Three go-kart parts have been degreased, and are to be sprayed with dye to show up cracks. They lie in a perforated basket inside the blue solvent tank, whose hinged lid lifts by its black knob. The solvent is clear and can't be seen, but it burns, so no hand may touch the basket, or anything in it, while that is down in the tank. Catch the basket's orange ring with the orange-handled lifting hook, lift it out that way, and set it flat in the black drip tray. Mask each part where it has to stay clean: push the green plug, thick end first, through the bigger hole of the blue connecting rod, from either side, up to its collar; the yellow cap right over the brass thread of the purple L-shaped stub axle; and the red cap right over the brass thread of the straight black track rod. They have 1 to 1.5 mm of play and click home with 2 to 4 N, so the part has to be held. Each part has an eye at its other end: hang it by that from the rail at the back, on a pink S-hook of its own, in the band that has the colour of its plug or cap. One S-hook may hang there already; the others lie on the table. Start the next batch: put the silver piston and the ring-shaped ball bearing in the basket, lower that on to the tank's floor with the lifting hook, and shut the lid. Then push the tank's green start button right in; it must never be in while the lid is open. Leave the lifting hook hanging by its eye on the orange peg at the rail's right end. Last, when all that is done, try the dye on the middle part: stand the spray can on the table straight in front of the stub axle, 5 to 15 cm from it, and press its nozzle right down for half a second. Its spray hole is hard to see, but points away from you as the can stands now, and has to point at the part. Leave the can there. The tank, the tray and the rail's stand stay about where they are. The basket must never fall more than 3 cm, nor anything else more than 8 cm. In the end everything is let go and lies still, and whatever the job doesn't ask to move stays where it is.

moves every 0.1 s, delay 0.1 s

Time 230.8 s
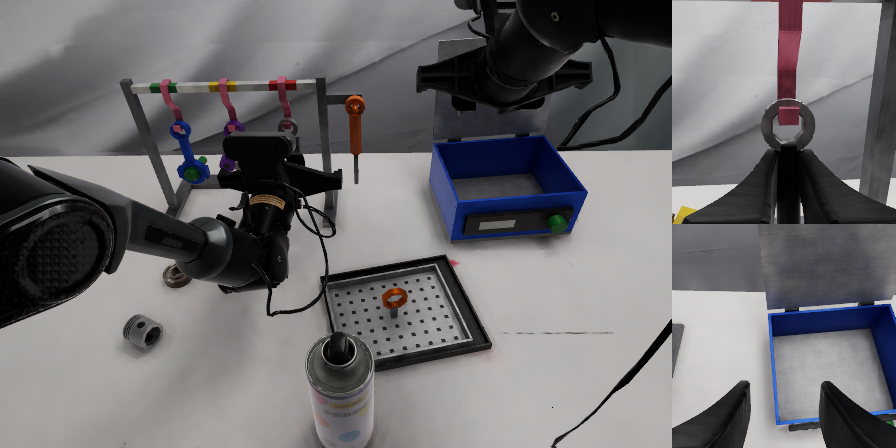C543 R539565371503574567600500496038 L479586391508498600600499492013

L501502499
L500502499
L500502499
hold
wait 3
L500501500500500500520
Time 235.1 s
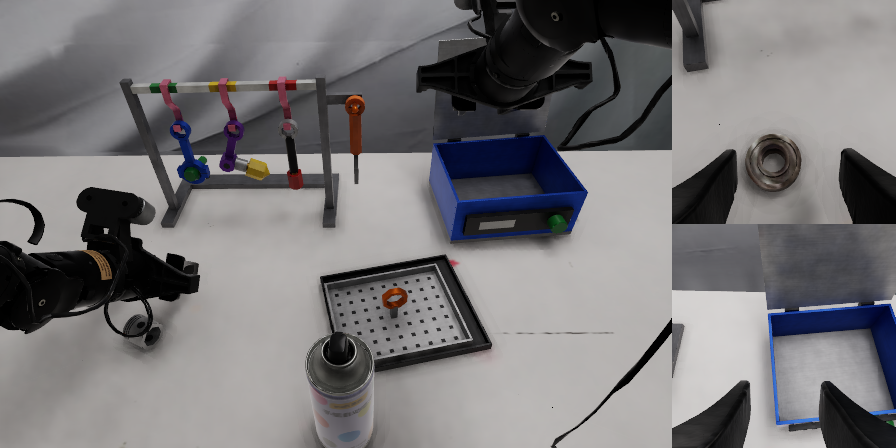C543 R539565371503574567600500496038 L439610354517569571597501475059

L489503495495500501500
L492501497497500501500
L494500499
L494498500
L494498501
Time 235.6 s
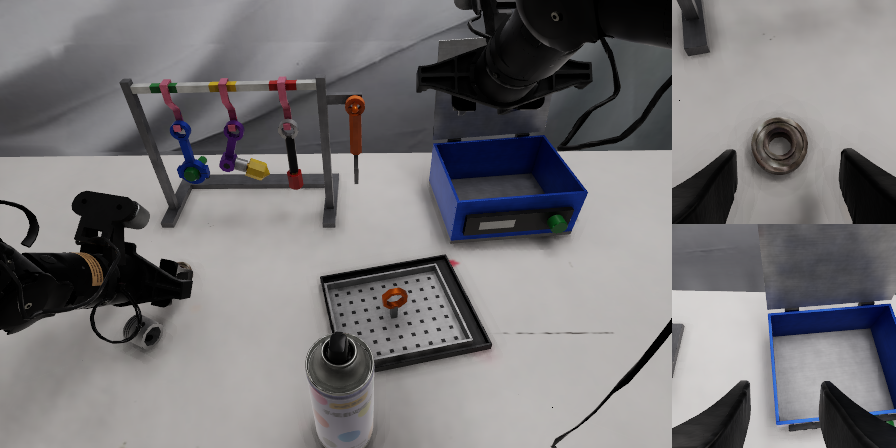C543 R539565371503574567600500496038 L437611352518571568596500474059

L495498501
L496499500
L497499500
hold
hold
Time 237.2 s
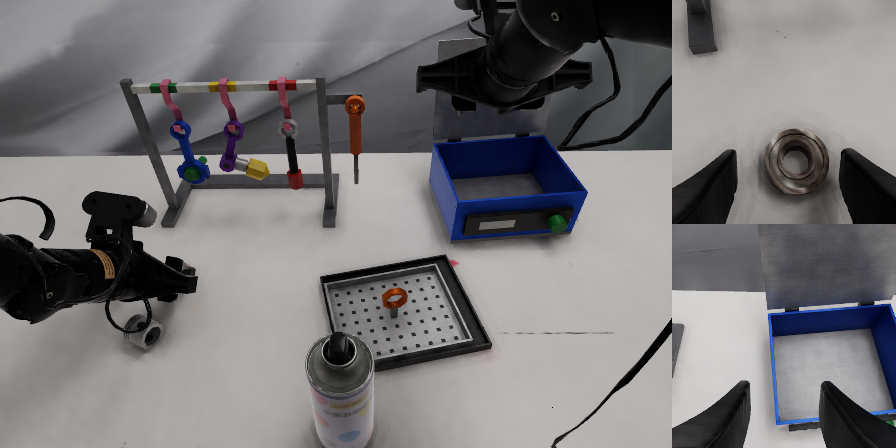C543 R539565371503574567600500496038 L436616357515572567597501476059

L507507508
L507507507
L506505505
L505503503
L505502503
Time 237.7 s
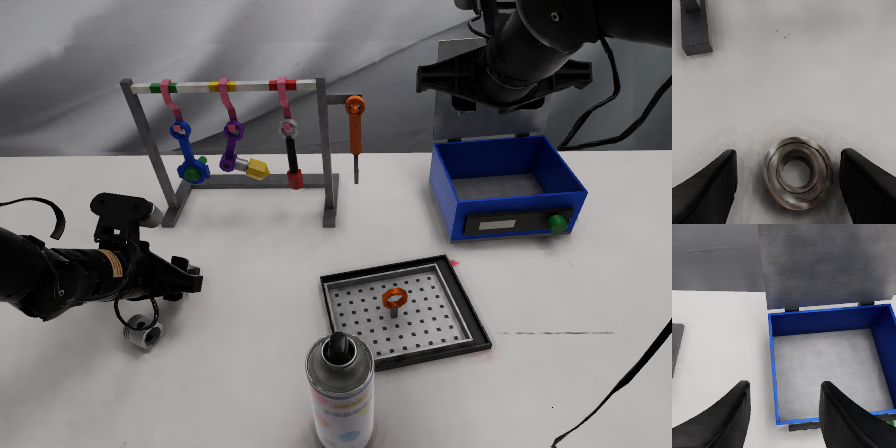C543 R539565371503574567600500496038 L437618359515573567597501476059

L505501503
L505501502501501499470
L504501501501501500470
L503501501501501500483
L501501500500500500490
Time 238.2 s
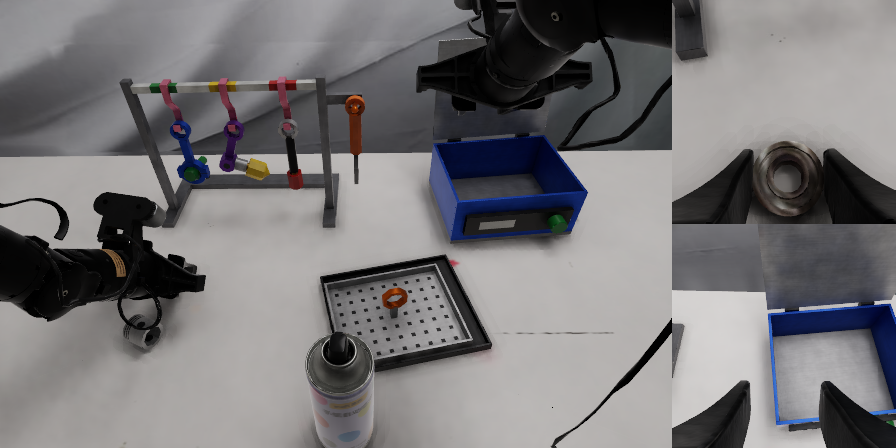C543 R539565371503574567600500496038 L438618360516572568597501476040

L501501500500500500490
L500501499500500500490
hold
hold
hold
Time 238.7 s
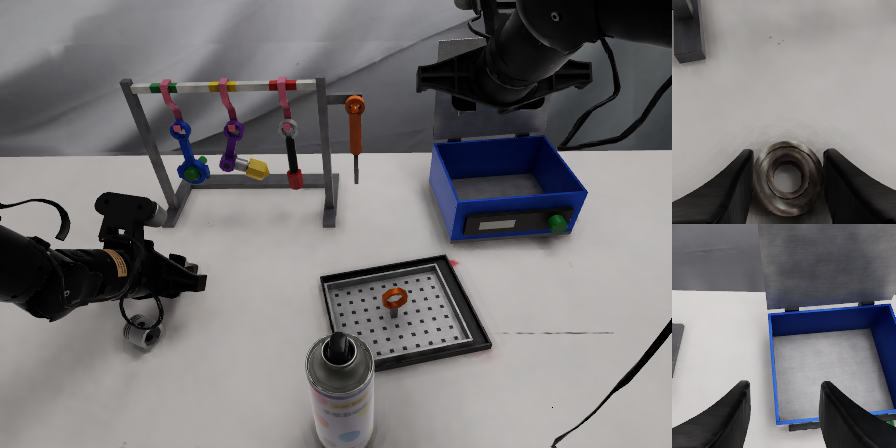C543 R539565371503574567600500496038 L438618360516571568597501475040

hold
L500490499
L501479499
L516468497501504504490
L531460496503509509490
L540463496505512510490
L541469496504512509490
L539474496503510507490
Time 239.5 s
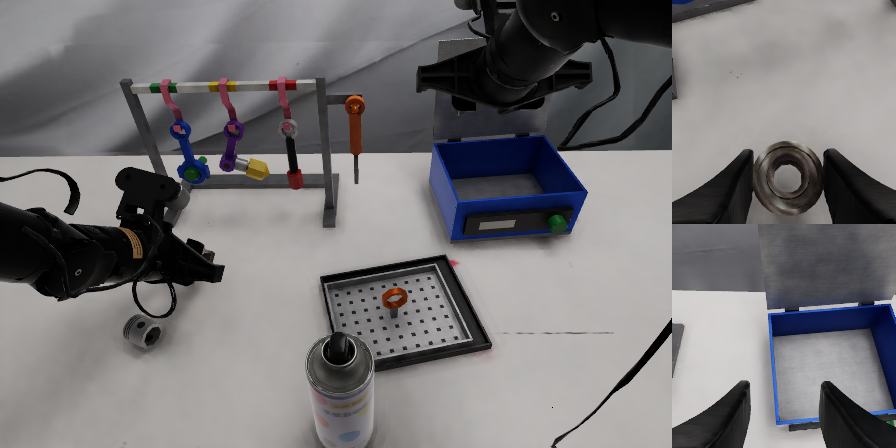C543 R539565371503574567600500496038 L450607358518571568593511464040

L526481498502506505490
L527484497501507504490
L532486495500509504490
L538486493500511504490
L542486492499512504490
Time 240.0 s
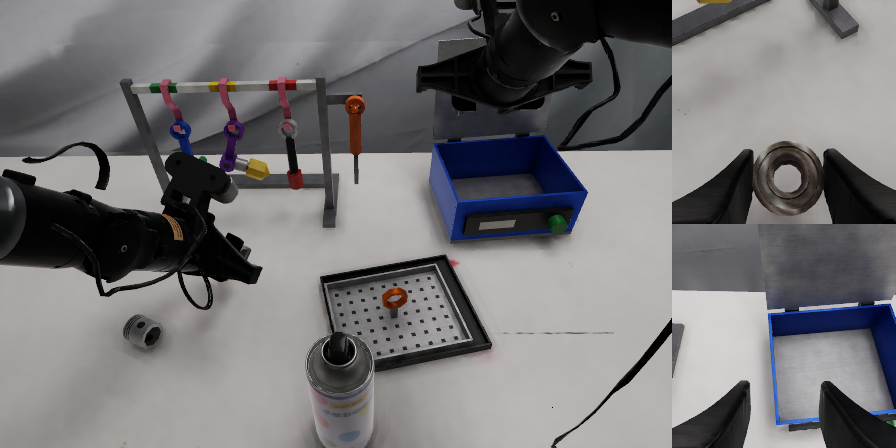C543 R539565371503574567600500496038 L462603356522573565587516453040

L543488492498512503490
L541490491498511503490
L541492491497512502490
L541495490496512501490
L541495490496513501490
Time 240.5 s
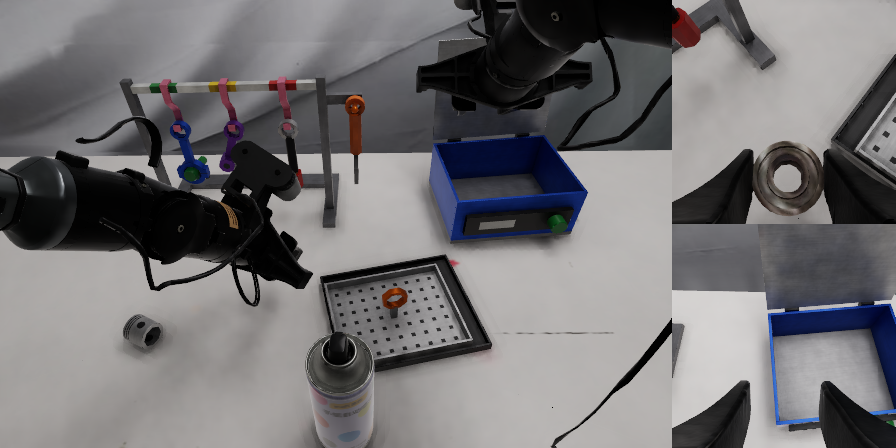C543 R539565371503574567600500496038 L480600352530575559576518438040

L542495489496513499490
L543494488495514498490
L542494488495514498490
L543494488495515497490
L543495487494516495490
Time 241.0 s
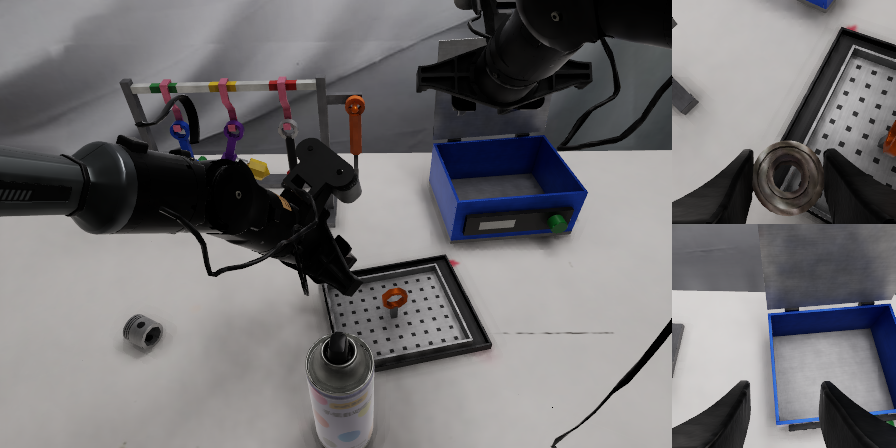C543 R539565371503574567600500496038 L498600348541578547563513424040

L532496490495513496490
L533496488495514494490
L537495487495515493490
L530494489497513494490
L533495487500513493490
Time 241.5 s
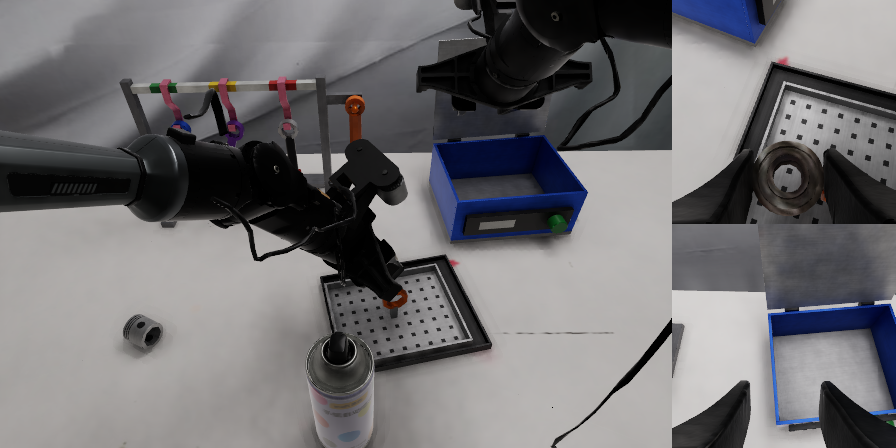C543 R539565371503574567600500496038 L514601344555577532547503412040

L534496487502513492490
L530496489502511492490
L526498492501507495490
L523500494500504497490
L517498496
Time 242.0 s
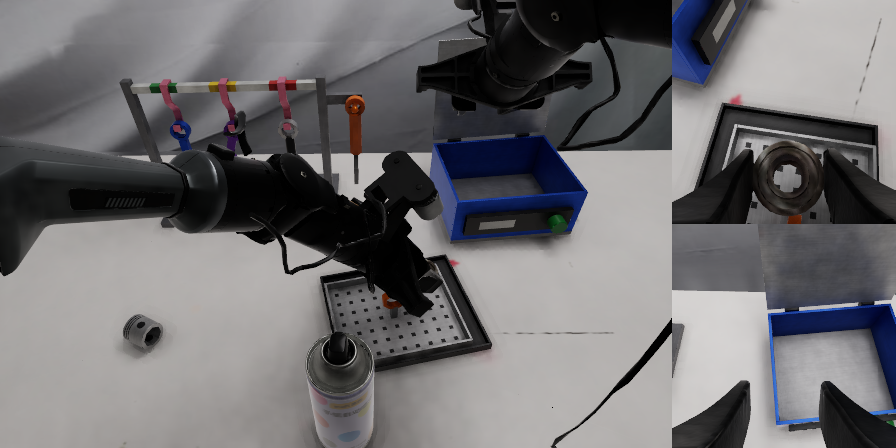C543 R539565371503574567600500496038 L525602341563573527536502407040

L510502498
L504504501
L502505503
L501504503
L500503503
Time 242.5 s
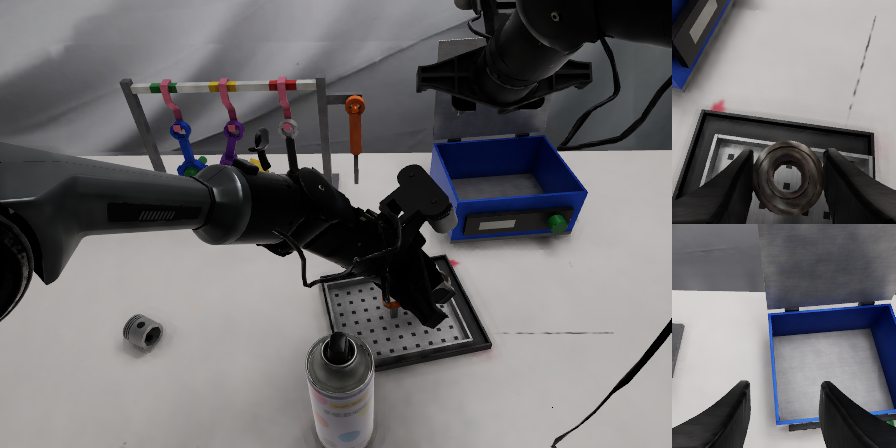C543 R539565371503574567600500496038 L527606340564573525536501407040

L499503503
L498504502
L498505502
L498504501
L498501501
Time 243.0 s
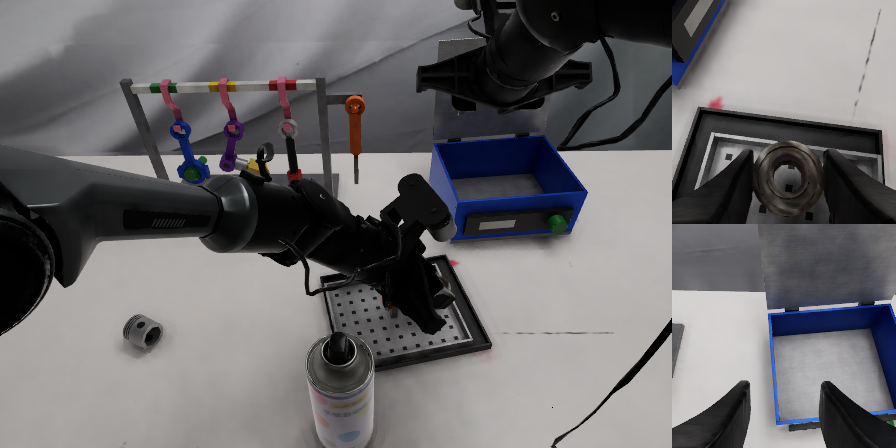C543 R539565371503574567600500496038 L528609340564572526535502406040

L498498501
L499496501
L499496501
L499496501
L499497500
L499497500
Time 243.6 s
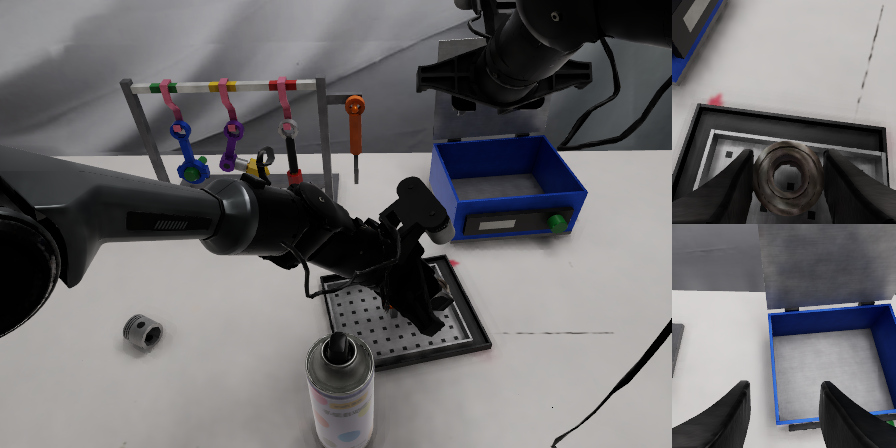C543 R539565371503574567600500496038 L527610341564572526536502407040

L500497499
L501497500
L501497500
L501497500
L501498500
hold
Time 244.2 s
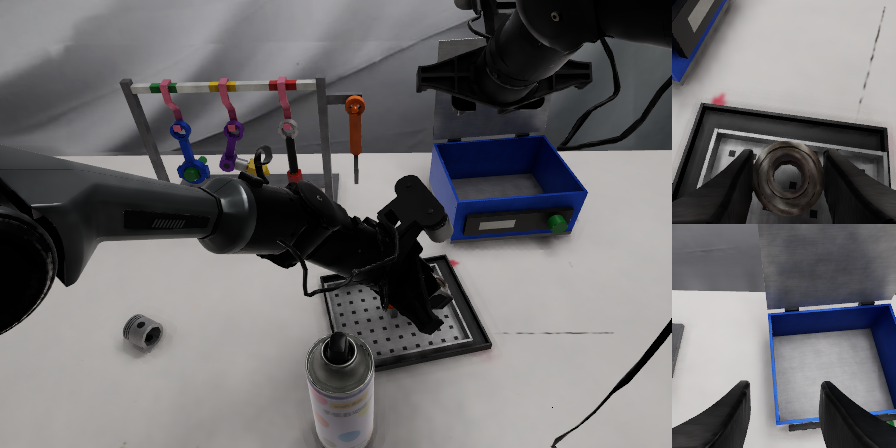C543 R539565371503574567600500496038 L527609341564572526536502407040

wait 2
L499506498
L497510497
L497511496
L496512497
L496512498
